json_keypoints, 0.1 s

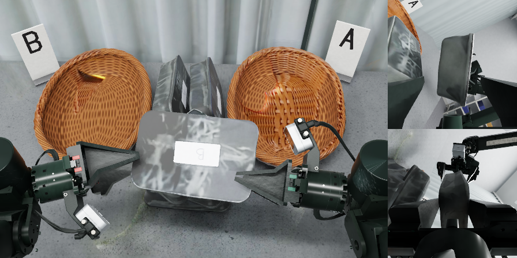R 313 -40 208, 16 99 -1, -49 8 87, 46. L 338 120 214, 28 -96 2, -42 -10 90, 84. Camera -1 1 699, 64 5 -77, 4 -100 -3
{"right": {"points": [293.4, -158.9, 208.6, 328.8, -43.2, 179.1, 296.5, -37.6, 236.7]}, "left": {"points": [304.5, 235.1, 210.6, 316.1, 114.7, 260.4, 359.6, 124.9, 166.7]}}

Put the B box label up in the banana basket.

{"right": {"points": [294.2, -158.8, 208.2, 319.6, -41.5, 198.6, 309.9, -39.6, 216.0]}, "left": {"points": [310.4, 218.2, 211.6, 322.6, 98.2, 262.1, 366.8, 108.3, 168.8]}}
